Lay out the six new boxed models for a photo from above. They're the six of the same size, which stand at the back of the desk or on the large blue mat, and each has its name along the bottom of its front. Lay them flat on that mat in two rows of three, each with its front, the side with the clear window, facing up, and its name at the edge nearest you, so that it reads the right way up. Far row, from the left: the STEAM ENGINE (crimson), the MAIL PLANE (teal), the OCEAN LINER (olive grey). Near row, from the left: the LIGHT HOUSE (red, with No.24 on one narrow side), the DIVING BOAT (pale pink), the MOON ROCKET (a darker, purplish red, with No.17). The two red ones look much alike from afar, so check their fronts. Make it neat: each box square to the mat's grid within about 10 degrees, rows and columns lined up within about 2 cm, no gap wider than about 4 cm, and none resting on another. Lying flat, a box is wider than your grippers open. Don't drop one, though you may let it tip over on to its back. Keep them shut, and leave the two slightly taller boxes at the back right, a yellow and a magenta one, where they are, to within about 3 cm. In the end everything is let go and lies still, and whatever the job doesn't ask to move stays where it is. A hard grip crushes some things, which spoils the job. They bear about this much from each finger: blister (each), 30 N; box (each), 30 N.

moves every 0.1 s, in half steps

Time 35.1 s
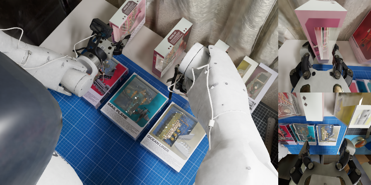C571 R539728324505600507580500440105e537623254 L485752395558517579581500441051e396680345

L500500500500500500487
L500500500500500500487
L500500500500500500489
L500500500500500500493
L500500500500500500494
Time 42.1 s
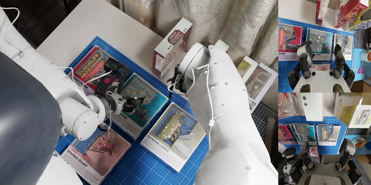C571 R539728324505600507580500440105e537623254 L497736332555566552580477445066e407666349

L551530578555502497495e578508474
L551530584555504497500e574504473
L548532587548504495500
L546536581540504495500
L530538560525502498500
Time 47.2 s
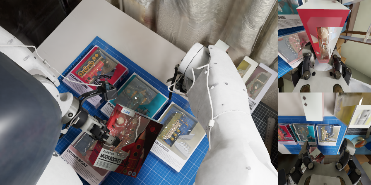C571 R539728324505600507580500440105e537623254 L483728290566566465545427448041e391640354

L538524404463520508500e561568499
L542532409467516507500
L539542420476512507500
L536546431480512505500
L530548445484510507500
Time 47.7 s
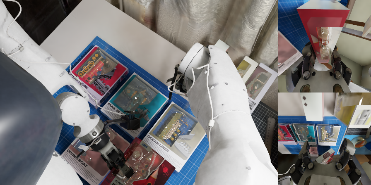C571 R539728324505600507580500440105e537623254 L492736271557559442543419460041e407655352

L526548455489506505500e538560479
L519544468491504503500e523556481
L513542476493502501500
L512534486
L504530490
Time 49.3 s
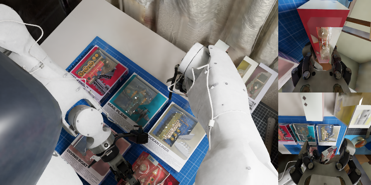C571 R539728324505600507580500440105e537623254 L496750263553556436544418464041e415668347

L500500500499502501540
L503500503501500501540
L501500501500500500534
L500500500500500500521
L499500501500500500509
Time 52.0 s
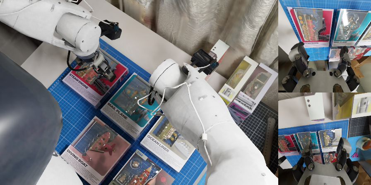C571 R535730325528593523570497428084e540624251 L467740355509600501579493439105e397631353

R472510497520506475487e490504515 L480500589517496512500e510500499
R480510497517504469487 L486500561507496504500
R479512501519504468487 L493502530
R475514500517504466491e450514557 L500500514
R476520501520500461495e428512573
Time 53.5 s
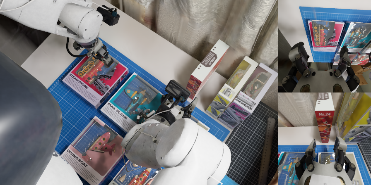C571 R539747334559535573578500437063e524651271 L465741366506600507580500440105e398631353

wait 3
R511506511507500496500
R522512526514500489500
R535520539516500487500
R539524549514500489500
R539516543510502490500
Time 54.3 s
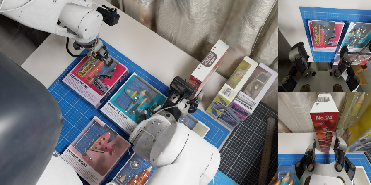C571 R547751344561521576578500437063e522662272 L465741366506600507580500440105e398631353

R529512536507500493500
R515506519504500496494e503526492
R506504503501500499494e509512492
R503502497500502500487
R503498500500502500487
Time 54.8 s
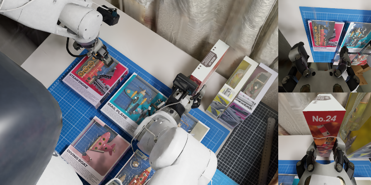C571 R549752347562518577578500437051e522667271 L465741366506600507580500440105e398631353

R500498500500500500487
R501500499500500500487
R501500499500500500490
R501500499500500500493
R500500500500500500494
R500500500500500500494
R500500500500500500504
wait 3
R497484494499498501500
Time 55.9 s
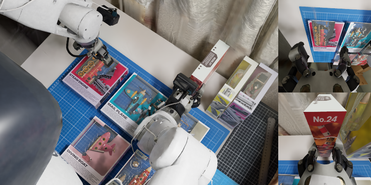C571 R549752347561518577578500438041e522665271 L465741366506600507580500440105e398631353

R493468490499494501500
R485452481499484504500
R478444469494476506500
R472442449491466508500
R464442440490456513500e549398461
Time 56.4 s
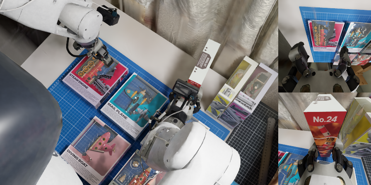C571 R543742340545524586588503453041e528649269 L465741366506600507580500440105e398631353

R461450429487454515500e549400450
R460452427487456518500
R454456427483458520500
R452456427480460522500
R446456433476464524500e506406441
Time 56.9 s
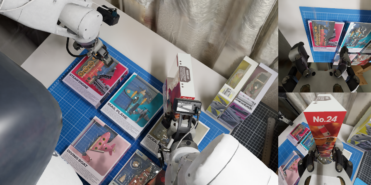C571 R527731319495545589598520496041e534623257 L465741366506600507580500440105e398631353

R444456437473466524500e501410435
R438452448470472526500
R436454454466476525500
R430456465463482525500
R428460475461488524500e451438475
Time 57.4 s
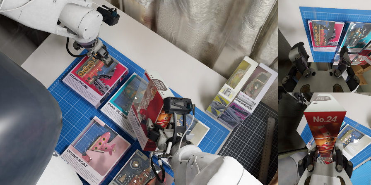C571 R508722305462566565589546505041e527603247 L465741366506600507580500440105e398631353

R420464486463490522500e449452485
R418468493464494521500
R411478500464496521500
R407482507463498522500
R395492516466502525500e501512516
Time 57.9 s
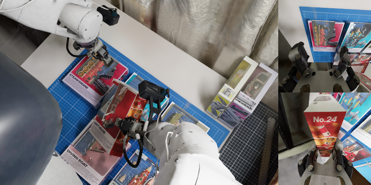C571 R486716303446575539577563486041e517598248 L465741366506600507580500440105e398631353

R388502522470506526500e521530524
R379514525474508531500
R381526527477510531500
R384542524481510529500
R387550524487508527500e522594563
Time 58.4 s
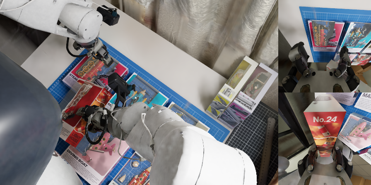C571 R457723309431566530557575465041e520611260 L465741366506600507580500440105e398631353

R398556521493508521500e515598558
R406554521498508518500
R418556516501506513500
R428556515504504507500
R442554512504502504500e491580528
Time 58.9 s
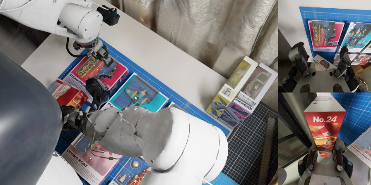C571 R437738314427559534547580462041e518632272 L465741366506600507580500440105e398631353

R450552509504502504500e501580518
R465546509
R473542504501500501500
R486536503
R493530501e516548496
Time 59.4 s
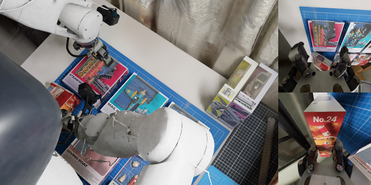C571 R430749315426558536546581464041e516645275 L465741366506600507580500440105e398631353

R497516503e520534492
R497502506
R496498504
R497498506
R499496504
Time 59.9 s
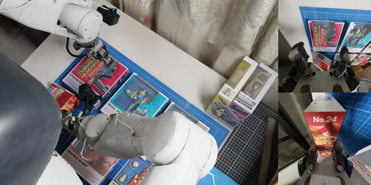C571 R430750316426557536545581463041e518649275 L465741366506600507580500440105e398631353

R499498501
hold
hold
R497498500501500501540
R497498500501500501540
R501502499500500500540
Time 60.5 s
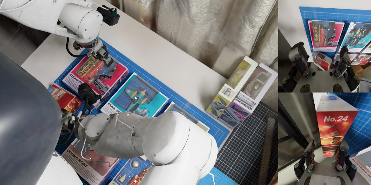C571 R430749316426556537545582464078e518649275 L465741366506600507580500440105e398631353

R501502499500500500534
R501502499500500500521
R501502499500500500509
hold
hold
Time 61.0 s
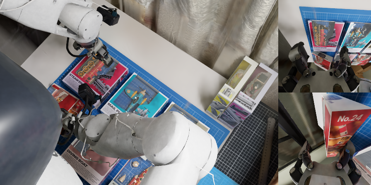C571 R430750316426556536545582464105e519648274 L465741366506600507580500440105e398631353

hold
R511490492
R524478482
R539462474
R547450471500500497500
R577454490500500486500e549434458
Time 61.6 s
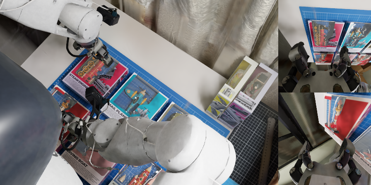C571 R439742310427558536547581464105e525639270 L465741366506600507580500440105e398631353

R600462508502500476500e546428450
R618464524503502472500
R624472524502500467500
R633478527502502465511
R633478527502502465511e518448455
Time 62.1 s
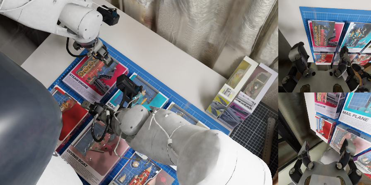C571 R470735315446576536567565464112e531622259 L465741366506600507580500440105e398631353

R633480527502500465512e519460456
R630478533503502469506
R631480532502502467500
R635482530502502465500
R635480530503502466500
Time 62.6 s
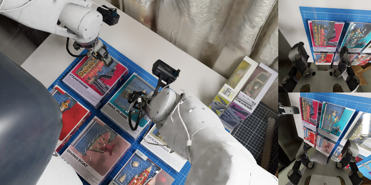C571 R503731322470588538583543465120e532613252 L465741366506600507580500440105e398631353

R633482527502502467500e509490480
R624482527502502470500e514500483
R611482526502502476500
R585486518500502486500
R562488512500502492500
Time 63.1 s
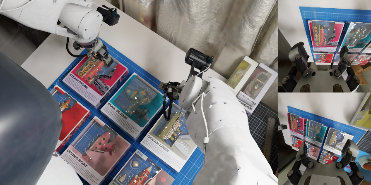C571 R530727327489592539590526465120e533612249 L465741366506600507580500440105e398631353

R531494506
R510500502
hold
hold
hold
